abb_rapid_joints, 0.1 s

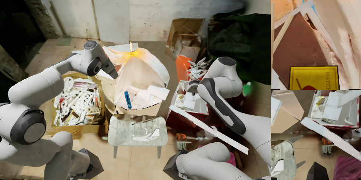R joints -33 -43 -20 -143 -13 101 59, 339 -403 416, -1 0 -100, -9 -100 0, 78. L joints -27 -12 61 -121 5 130 70, 528 162 389, 18 -21 -96, -77 -64 -1, 65. Camera -103 -10 1154, 53 0 -85, 1 -100 1
T_ROB_R: MoveAbsJ [-32.7,-42.8,-19.5,-142.8,-13.4,101.0,58.8], vmax, fine, tool0;
T_ROB_R: g_MoveTo 78.0;
T_ROB_L: MoveAbsJ [-26.6,-12.2,61.4,-121.0,4.5,129.6,70.3], vmax, fine, tool0;
T_ROB_L: g_MoveTo 65.4;

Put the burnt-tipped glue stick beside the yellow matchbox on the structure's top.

T_ROB_L: MoveAbsJ [-21.3,-20.3,52.0,-123.8,12.7,125.8,58.4], vmax, fine, tool0;
